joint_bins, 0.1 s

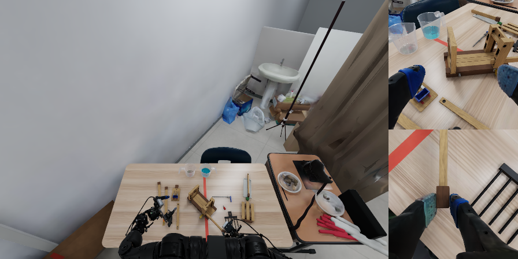R joints -15 53 -47 102 26 -3 -12, 161 -109 51, 44 46 -77, 72 -69 0, 13. L joints 2 -64 30 70 -25 -43 -45, 280 217 185, 60 -77 -20, -79 -61 0, 79. Camera -109 75 1221, 70 2 -71, 3 -100 1

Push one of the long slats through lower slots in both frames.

134 122 127 127 127 129 121 0 128 128 128 128 128 128 128 219
